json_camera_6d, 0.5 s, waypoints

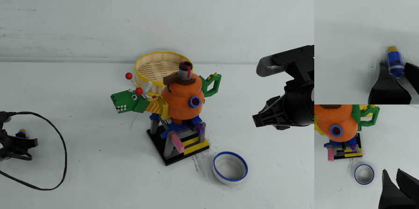R 217 18 434, -12 19 98, 95 -27 17, 20. L -386 103 625, -16 -1 99, 98 -13 16, 38. Camera 515, 1 -74 -67
{"right": {"position": [0.217, 0.018, 0.434], "rotation": [-0.294, -0.945, 0.145, 0.948, -0.270, 0.166], "gripper": 0.020}, "left": {"position": [-0.386, 0.103, 0.625], "rotation": [-0.126, -0.991, -0.033, 0.979, -0.130, 0.158], "gripper": 0.038}}

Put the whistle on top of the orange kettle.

{"right": {"position": [0.217, 0.018, 0.434], "rotation": [-0.293, -0.945, 0.143, 0.949, -0.269, 0.167], "gripper": 0.020}, "left": {"position": [-0.386, 0.098, 0.625], "rotation": [-0.122, -0.992, -0.044, 0.979, -0.127, 0.159], "gripper": 0.035}}
